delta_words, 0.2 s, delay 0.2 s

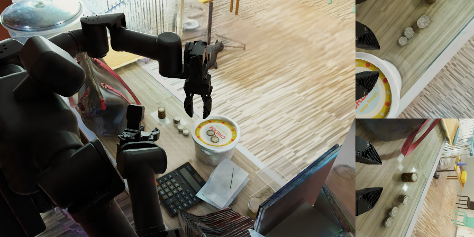R -111 867 876, 19 50 84, 97 0 -22, 39. L 66 797 889, 4 100 -1, 98 -4 -22, 37. Camera 936, 0 68 74, 100 1 0

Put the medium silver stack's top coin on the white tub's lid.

R right 0 tipaway 0 open 1 L left 55 down 40 away 76 tipleft 1 close 1
